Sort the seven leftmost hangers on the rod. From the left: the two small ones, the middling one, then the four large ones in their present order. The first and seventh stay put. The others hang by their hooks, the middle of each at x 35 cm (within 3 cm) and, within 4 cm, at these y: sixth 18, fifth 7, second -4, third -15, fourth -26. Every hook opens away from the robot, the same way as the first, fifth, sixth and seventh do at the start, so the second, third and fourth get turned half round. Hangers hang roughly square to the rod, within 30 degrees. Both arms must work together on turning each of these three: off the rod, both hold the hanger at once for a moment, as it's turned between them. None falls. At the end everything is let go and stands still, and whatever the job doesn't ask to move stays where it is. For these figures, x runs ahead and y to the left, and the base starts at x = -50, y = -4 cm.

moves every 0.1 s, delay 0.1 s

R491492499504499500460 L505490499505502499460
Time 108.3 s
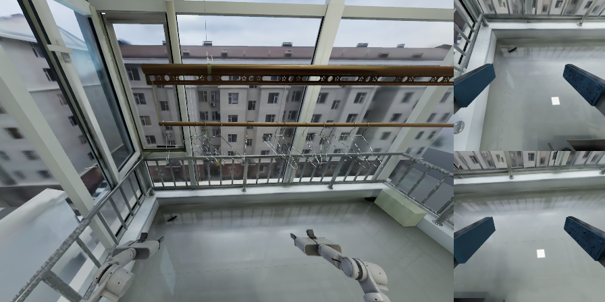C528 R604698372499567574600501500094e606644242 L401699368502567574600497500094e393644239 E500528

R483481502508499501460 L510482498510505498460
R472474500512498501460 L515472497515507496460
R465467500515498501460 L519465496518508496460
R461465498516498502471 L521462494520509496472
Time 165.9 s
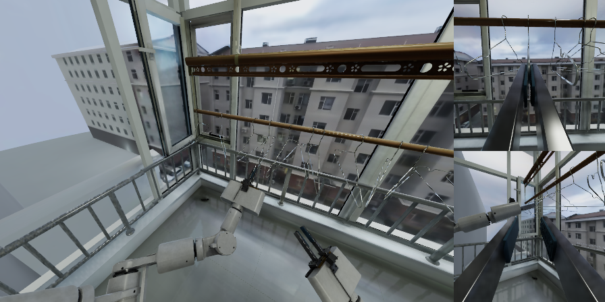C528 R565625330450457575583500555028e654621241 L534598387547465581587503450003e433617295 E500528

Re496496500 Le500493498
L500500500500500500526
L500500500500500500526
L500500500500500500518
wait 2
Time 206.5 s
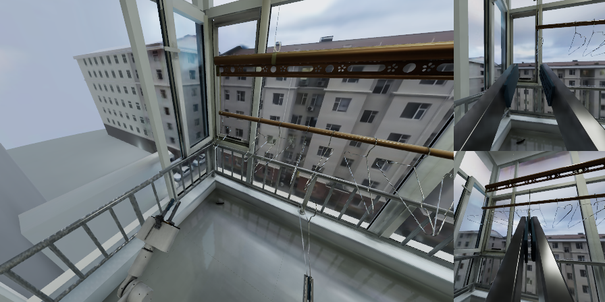C528 R563634302521435573595497469002e592641225 L440633375534459585593500463028e400644243 E500528

B510516506
B510516505
B509517505
B509516506
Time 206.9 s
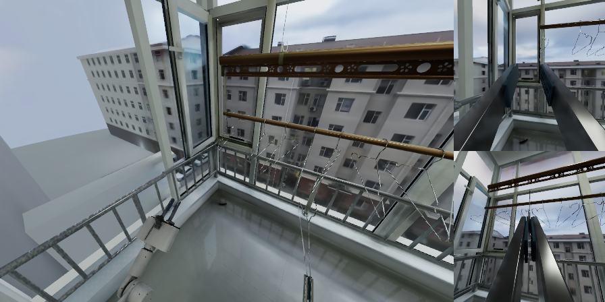C530 R563639301521435573595497470002e592646225 L439638374533459585593500463028e400649241 E500528

B509516506
B509516506
B509516506
B509516506
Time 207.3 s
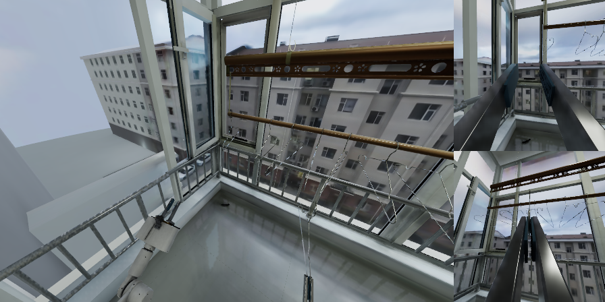C528 R562636302521435573595497469002e591644226 L439635376534459585593500463028e398646243 E500528

B509516506
B509516505
B509516505
B509516505
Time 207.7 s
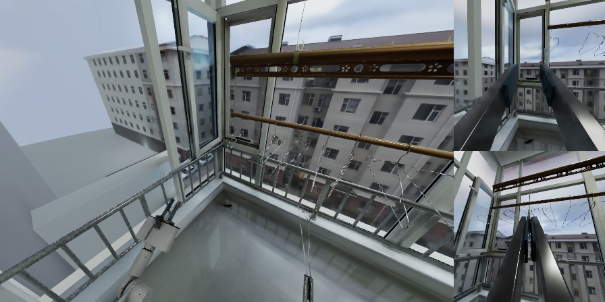C528 R562636301521435573595497469002e591643225 L439635375534459585593500463028e398646243 E500528

B509516506
B509516506
B509516506
B509516506
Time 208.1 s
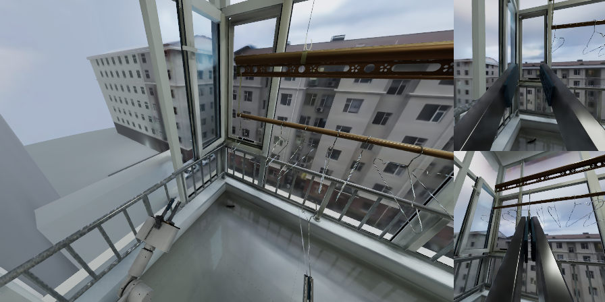C528 R565636303521435573595497470002e594643227 L441635376534459585593500463028e401646244 E500528

B509517506
B510517506
B510517506
B510516506
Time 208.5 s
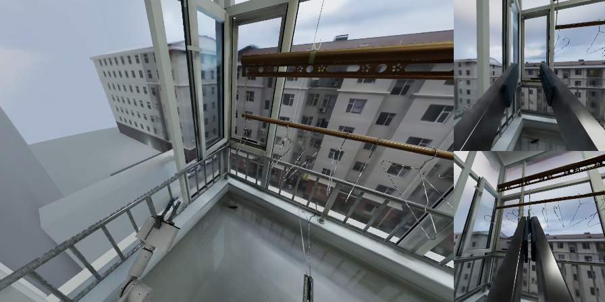C528 R566634306522435573595497469002e594641229 L443633380534459585593500463028e402644248 E500528

B509516506
B509516506
B506512504
B504508502
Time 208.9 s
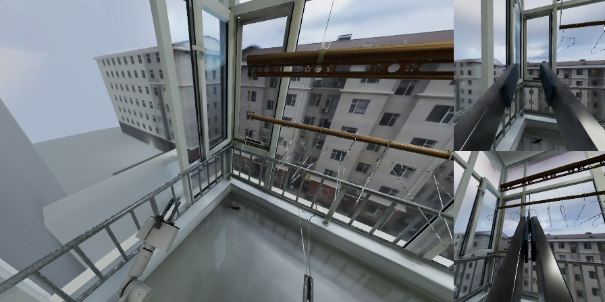C529 R563638301521435573595497469002e592645225 L440637375534459585593500463028e399648243 E500528

hold
hold
hold
hold
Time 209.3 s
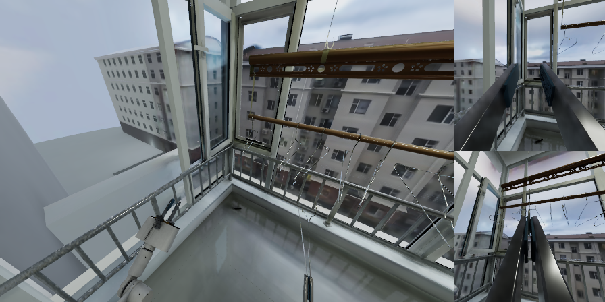C529 R563638301521435573595497469002e591645225 L440637375534459585593500463028e400648243 E500528

R492498509
R483496518
R473493529
R466492537501500500499
R464489541
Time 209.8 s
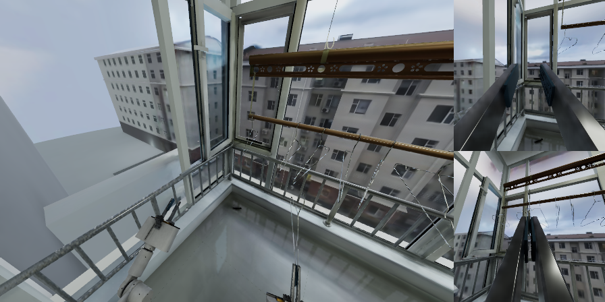C529 R555636310522434572595497469002e584645232 L440637375534459585593500463028e400648243 E500528

R463486544501500501499
R468482546
R471477549501501501499
R479474548e474483537
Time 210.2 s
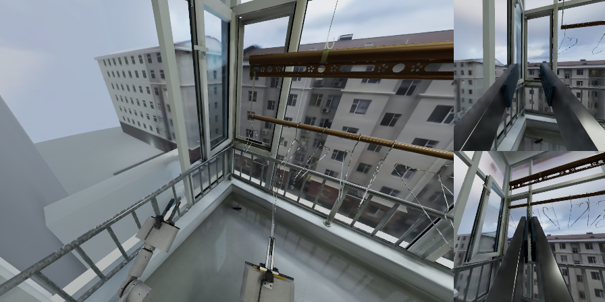C529 R540630329522434572595498469002e569640248 L440637375534459585593500463028e400648243 E500528

R485470548
R494466547501501500499
R500464547501502500499e497492522
R506462545
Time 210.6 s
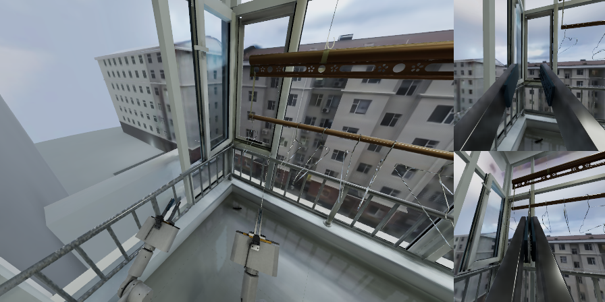C529 R535617350523433571595498468002e564636261 L440637375534459585593500463028e400648243 E500528

R511461542500502500499
R514460541
R514461541500501500499
R514463538501502500499
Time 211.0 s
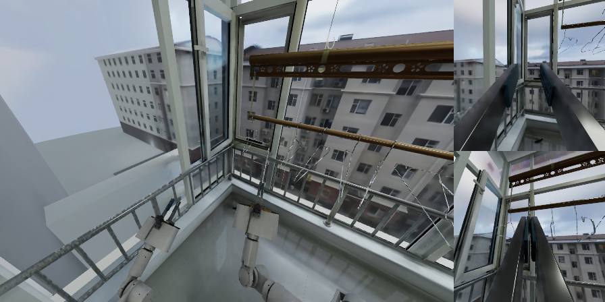C529 R539600369525433570594499466002e566634268 L440637375534459585593500463028e400648243 E500528

R513464535
R510472528500501500499
R508480521
R504489510
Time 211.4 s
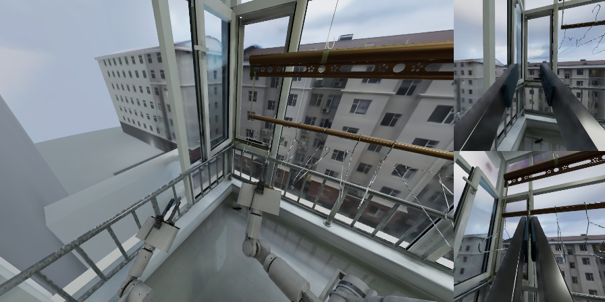C529 R543587382526433569593499464002e568630277 L440637375534459585593500463028e400648243 E500528

R501497502
hold
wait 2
R505501510
R509503521499501500499
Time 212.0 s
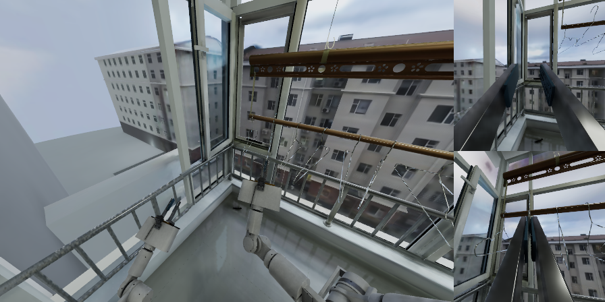C529 R544586385526433569593499464002e568629279 L440637375534459585593500463028e400648243 E500528

R509504523
R509505521
R507507516
R505510511
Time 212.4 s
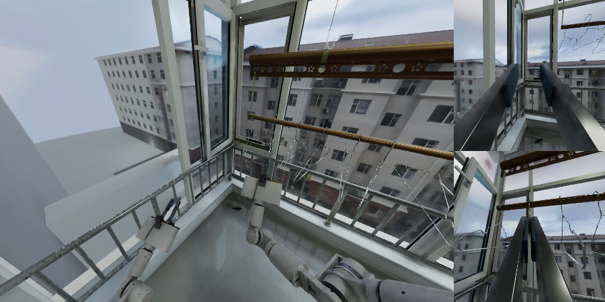C529 R549589394527434570593498462002e568624286 L440637375534459585593500463028e400648243 E500528

R503511509
R503511509
R502509507
R502508504
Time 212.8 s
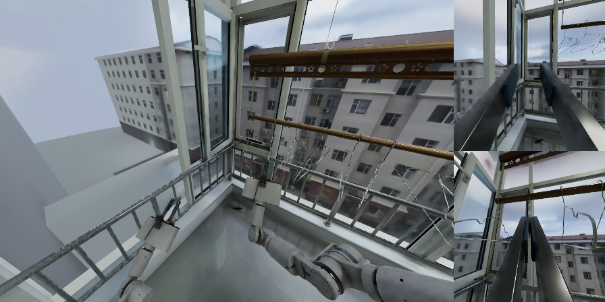C529 R551594398527434570593498462002e565617293 L440637375534459585593500463028e400648243 E500528

R500503502
hold
hold
hold
